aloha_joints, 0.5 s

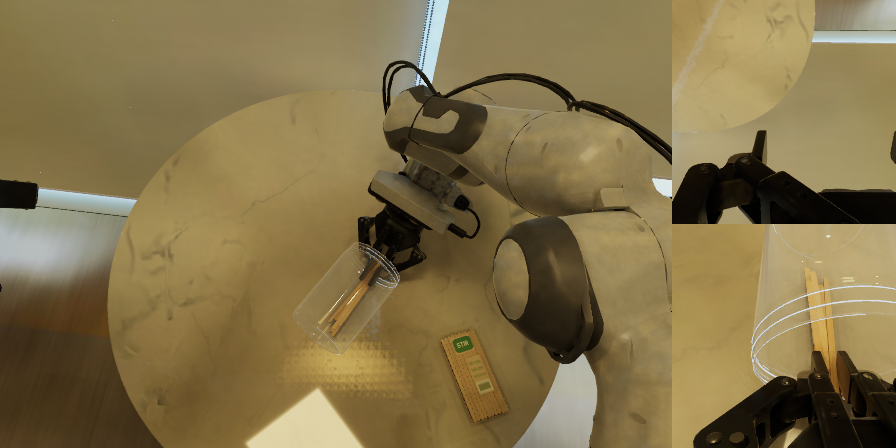R joints 6 49 9 -93 26 99 29, 453 -58 21, -69 39 -61, 51 86 -2, 14. L joints 2 -63 8 -161 4 126 5, 349 366 399, 46 0 -89, 0 100 0, 88. Camera 70 -48 969, 45 6 -89, 13 -99 0
[0.026, -1.091, 0.145, -2.803, 0.066, 2.202, 0.079, 1.00, 0.106, 0.861, 0.152, -1.629, 0.461, 1.727, 0.507, 0.16]

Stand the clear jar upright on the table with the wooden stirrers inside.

[0.026, -1.091, 0.145, -2.803, 0.066, 2.202, 0.079, 1.00, 0.086, 0.832, 0.148, -1.611, 0.465, 1.697, 0.508, 0.33]
